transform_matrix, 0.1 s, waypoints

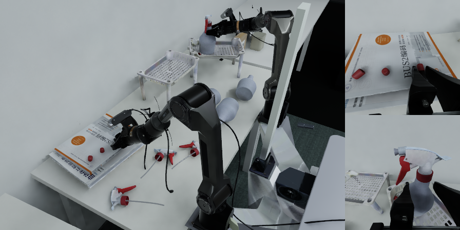R 426 -546 236, 95 10 -29, 11 -99 0, 59. L 417 203 87, 78 -14 -61, -18 -98 -1, 22. Camera -174 795 834, 41 -67 -62, -85 -52 0
right matrix: 0.288 0.111 0.951 0.426 0.036 -0.994 0.105 -0.546 0.957 0.004 -0.290 0.236; gripper: 0.059
left matrix: 0.601 -0.177 0.780 0.417 -0.115 -0.984 -0.135 0.203 0.791 -0.008 -0.612 0.087; gripper: 0.022

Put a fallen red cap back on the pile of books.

right matrix: 0.285 0.093 0.954 0.435 0.027 -0.996 0.089 -0.546 0.958 0.000 -0.286 0.236; gripper: 0.058
left matrix: 0.585 -0.185 0.790 0.421 -0.112 -0.983 -0.147 0.197 0.803 -0.002 -0.596 0.095; gripper: 0.028
